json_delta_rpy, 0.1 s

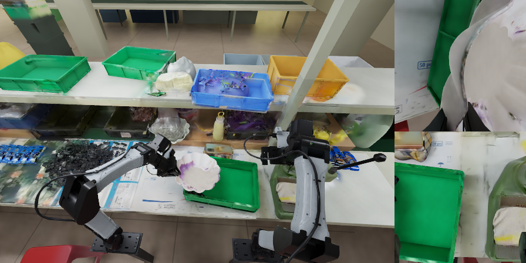R 276 -353 302, 46 2 -89, 2 -100 -1, 98. L 274 61 142, 3 -57 -82, 18 -81 56, 13. Camera -121 -59 880, 68 4 -74, 5 -100 0

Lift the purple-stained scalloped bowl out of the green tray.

{"left": {"position": {"x": 0.8, "y": 23.3, "z": 0.4}, "grip": 0.00}}
